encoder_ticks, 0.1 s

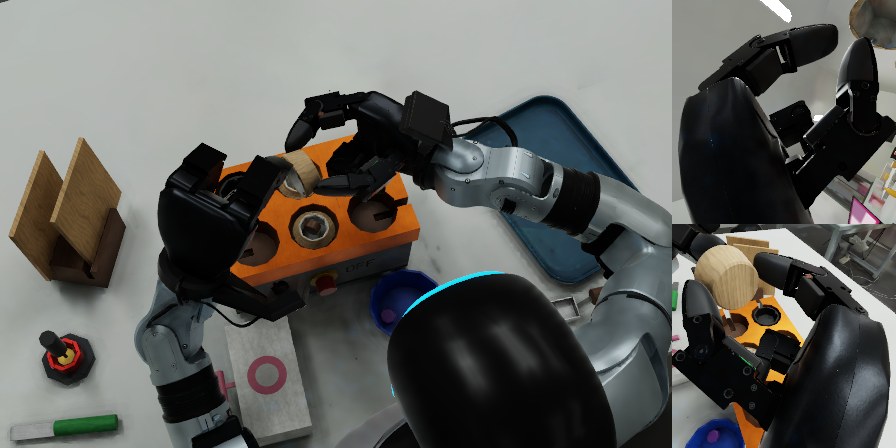R joints -47 -53 37 -18 76 24 -20, 307 6 246, -17 98 -5, 98 18 6, 41, tips 11 61 133, 10 107 133, -36 41 63. L joints -27 14 7 -3 55 -44 27, 307 38 268, 62 -78 -12, 17 27 -95, 10, tips 6 -80 127, 6 -92 127, -41 -45 60. Camera -69 135 950, 40 -17 -90, -39 -92 0
1513,1448,2469,1840,2912,2320,1818,41,11,61,133,10,107,133,-36,41,63,1744,2202,2126,2011,2669,1545,2360,10,6,-80,127,6,-92,127,-41,-45,60

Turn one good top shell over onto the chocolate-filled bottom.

1514,1445,2466,1841,2912,2318,1812,29,11,61,133,10,108,133,-36,41,63,1771,2263,2162,2028,2602,1497,2362,17,6,-80,127,6,-92,126,-41,-45,60
